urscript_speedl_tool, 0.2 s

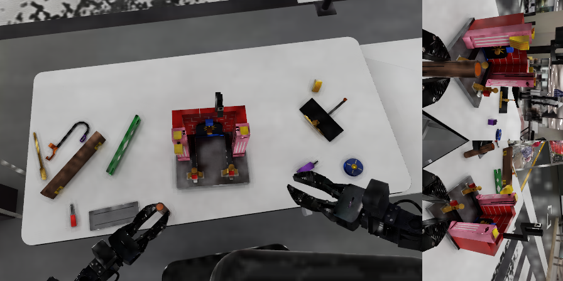R 204 711 159, -73 47 49, 55 -1 84, 21. L -138 848 113, 64 26 72, 74 0 -67, 23. Camera 925, 0 93 36, 100 0 0

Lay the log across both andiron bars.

speedl(in_tool([0.000, 0.000, 0.000, 0.00, 0.00, 0.00]), a=5) # right
rq_move(202) # right
speedl(in_tool([0.129, 0.013, -0.002, 0.02, 0.01, -0.17]), a=5) # left
rq_move(255) # left
